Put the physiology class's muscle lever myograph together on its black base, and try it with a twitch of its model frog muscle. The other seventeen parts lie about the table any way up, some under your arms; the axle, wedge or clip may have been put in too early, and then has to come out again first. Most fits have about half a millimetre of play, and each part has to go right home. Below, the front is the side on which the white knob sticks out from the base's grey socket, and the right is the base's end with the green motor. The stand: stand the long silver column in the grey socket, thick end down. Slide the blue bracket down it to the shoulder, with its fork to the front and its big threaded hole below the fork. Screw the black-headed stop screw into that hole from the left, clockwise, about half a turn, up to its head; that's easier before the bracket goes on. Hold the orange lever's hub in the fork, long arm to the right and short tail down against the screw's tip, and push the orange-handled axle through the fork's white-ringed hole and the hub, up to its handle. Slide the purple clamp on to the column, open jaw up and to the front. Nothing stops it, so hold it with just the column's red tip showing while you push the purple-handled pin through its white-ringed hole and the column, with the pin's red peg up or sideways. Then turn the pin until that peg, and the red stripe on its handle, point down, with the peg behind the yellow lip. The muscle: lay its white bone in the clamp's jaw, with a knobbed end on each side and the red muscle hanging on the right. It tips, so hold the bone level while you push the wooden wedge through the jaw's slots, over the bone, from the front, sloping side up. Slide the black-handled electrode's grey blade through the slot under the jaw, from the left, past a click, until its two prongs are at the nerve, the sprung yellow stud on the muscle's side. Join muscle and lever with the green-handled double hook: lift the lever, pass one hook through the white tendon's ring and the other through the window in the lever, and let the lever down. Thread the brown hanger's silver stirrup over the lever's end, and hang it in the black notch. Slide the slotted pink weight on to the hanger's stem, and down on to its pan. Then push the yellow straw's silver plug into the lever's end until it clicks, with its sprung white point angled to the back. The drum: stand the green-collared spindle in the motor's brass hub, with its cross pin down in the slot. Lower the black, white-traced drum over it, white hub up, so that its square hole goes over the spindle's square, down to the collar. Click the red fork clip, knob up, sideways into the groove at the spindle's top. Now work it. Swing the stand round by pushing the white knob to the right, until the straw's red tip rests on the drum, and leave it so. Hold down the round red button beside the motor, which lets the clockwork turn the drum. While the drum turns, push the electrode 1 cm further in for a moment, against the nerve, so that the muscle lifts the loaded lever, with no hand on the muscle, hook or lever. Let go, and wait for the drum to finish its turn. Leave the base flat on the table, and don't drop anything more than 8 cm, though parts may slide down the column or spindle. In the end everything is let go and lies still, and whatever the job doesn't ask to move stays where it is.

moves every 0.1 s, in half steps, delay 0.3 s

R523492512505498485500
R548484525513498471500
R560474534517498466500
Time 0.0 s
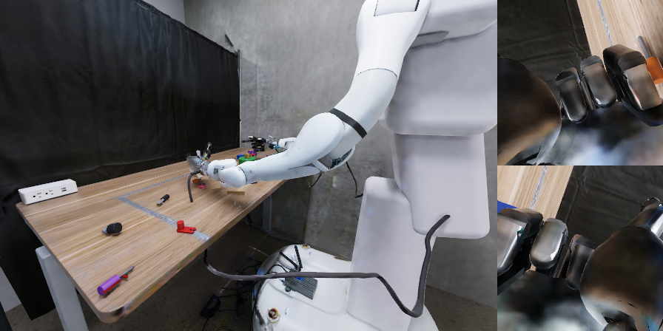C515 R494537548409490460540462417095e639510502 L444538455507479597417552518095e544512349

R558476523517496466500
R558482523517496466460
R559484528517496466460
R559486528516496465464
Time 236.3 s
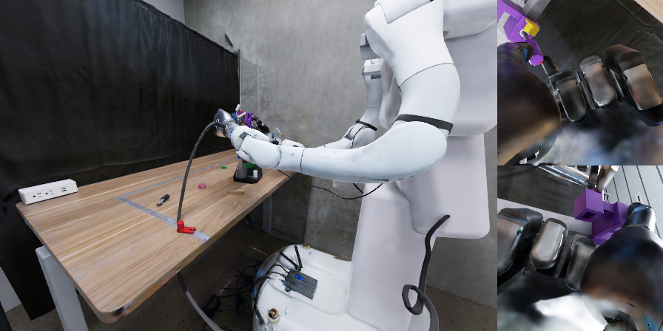C515 R496502456449450430583491446066e635521474 L485499443530500595405495530012e574516334

L504498507
L504498507
L504500507
L503498505
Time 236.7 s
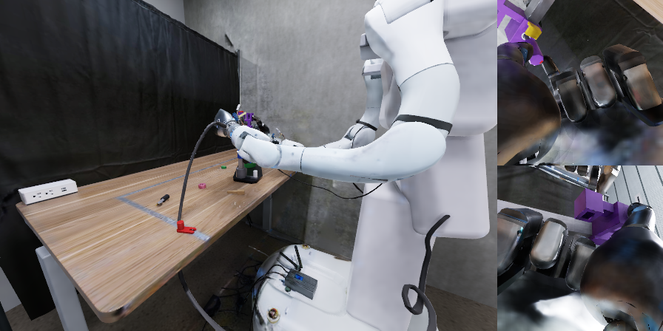C515 R496502456449450430583491446066e635521474 L485499444530500595405496530012e574516334

L503498505
L503498505
L503500505
L503500505
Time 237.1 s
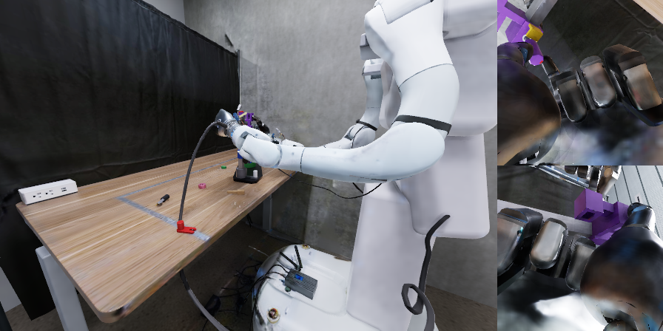C515 R496502456449450430583491446066e635521474 L486499445530500595405496530012e575516335

L503498505
L503498505
L503500505
L503500505
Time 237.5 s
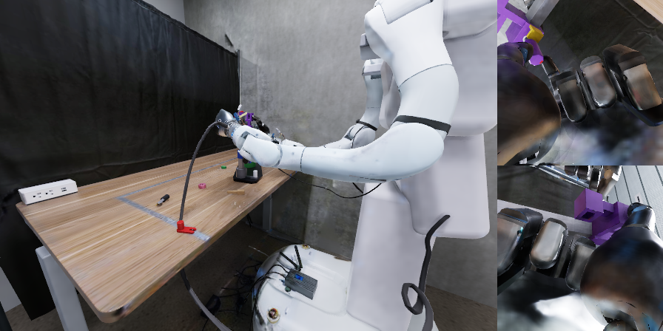C515 R496502456449450430583491445066e635521474 L486499445530500595405496530012e575516335

L504500502
L500500500
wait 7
R500502500502500499522
R501502502502500499522
R501502502500500500518
R500504507
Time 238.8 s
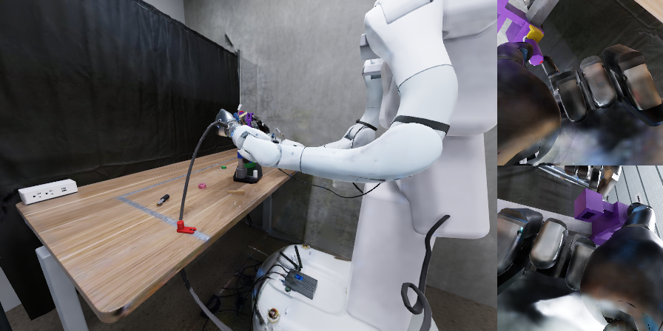C515 R496502457449450430583491445066e635521474 L486499445530500595405495530012e574516335

R513514513
R526520520
R528526523
R518520515
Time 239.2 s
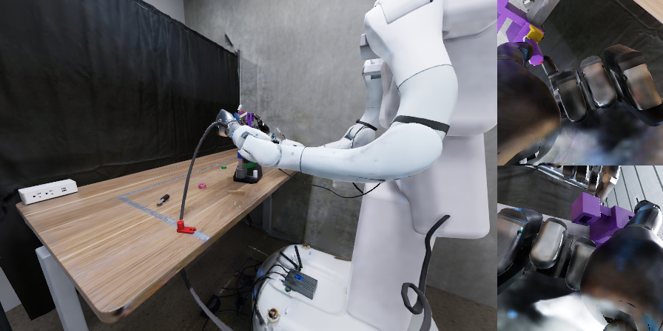C515 R497502456450450430584492446081e636521474 L486499446531500595405495531012e574516335

R513516513
R515514517
R516516519
R512514516
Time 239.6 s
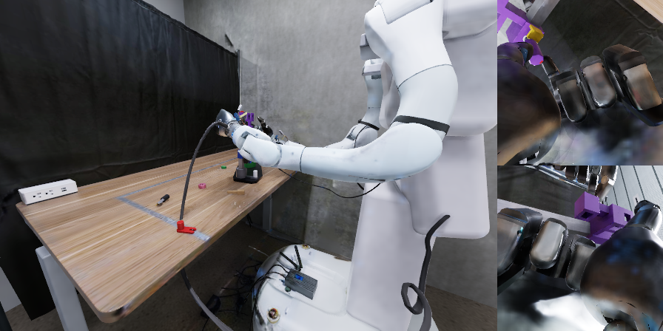C515 R501505457450450430584492446081e638521475 L486499446531500595405495531012e574516335

R512514516
R512514516
R512514516
R507510515
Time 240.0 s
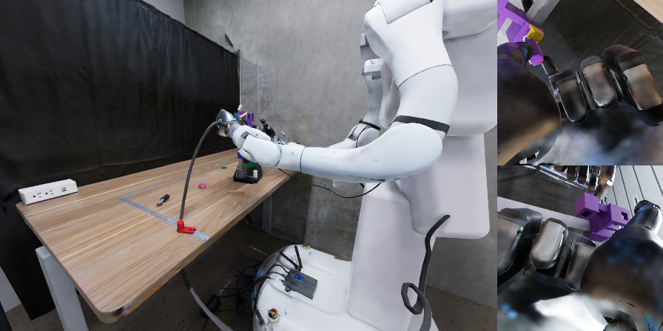C515 R504506459450450430584492446081e640521475 L486499446531500595405495531012e574516335

R503508512
R500506512
R500506512
R500504512
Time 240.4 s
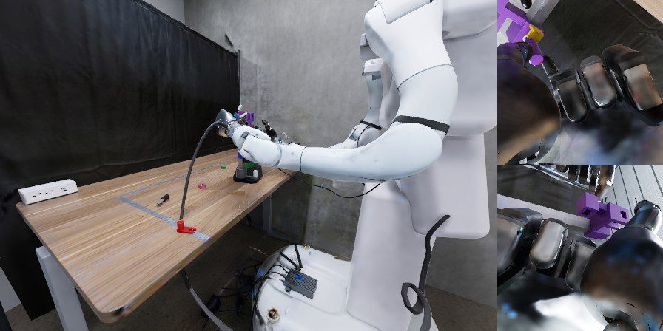C515 R505507459450450430584491446081e641521475 L486499446531500595405495531012e574516335

R500504512
R500504507
R500504504
hold
hold
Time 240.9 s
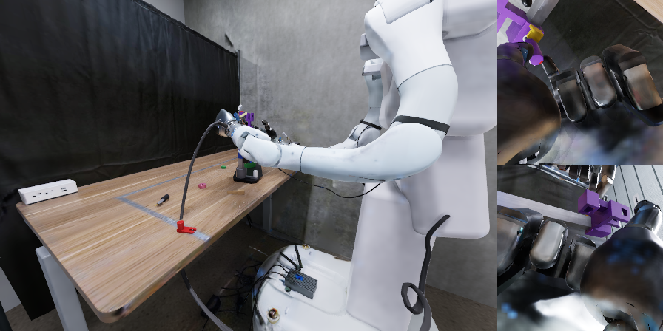C515 R505508460449450430584491446081e641521476 L486499446531500595405495530012e574516335

hold
L500500500495500487491
L502500503488500472491
L508498505486500469491
L510496508486502469491
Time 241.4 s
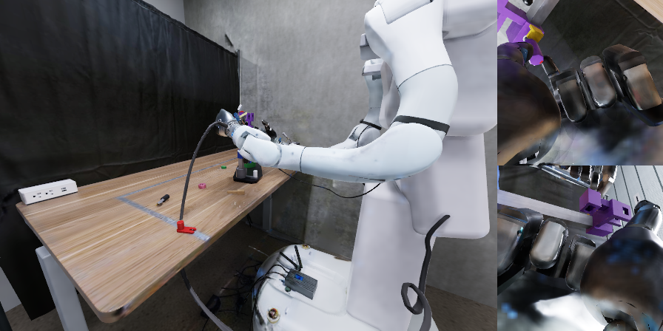C515 R505508461449450430583491445081e641521476 L485500446530500595405499530012e575516334

L510498508486502469491
L508498505486502469491
L507498503486502469491
L507498503486502469491
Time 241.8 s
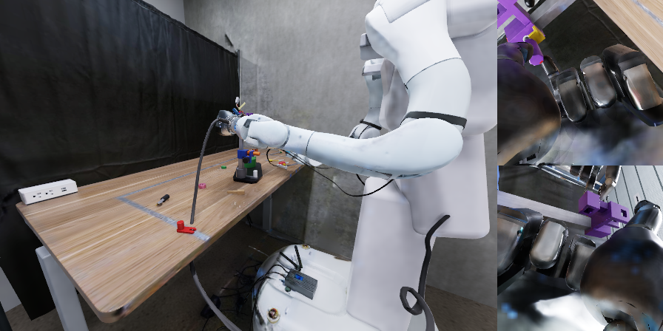C515 R505508461449450430583491445081e641521476 L485499447530502595407524528012e576514330

L505498501486502469491e462492490
L505498501485502467491e454492497
L504498500485502467491
L503498501486502469491
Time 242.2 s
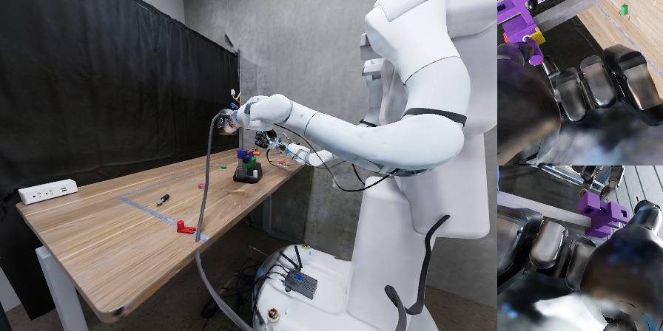C515 R505508461449450430583491445081e641521476 L485499447531504595416548525012e572513329

L501498502486502469491
L500498500486502469491
L500498500493500481491
L500498500499500494491
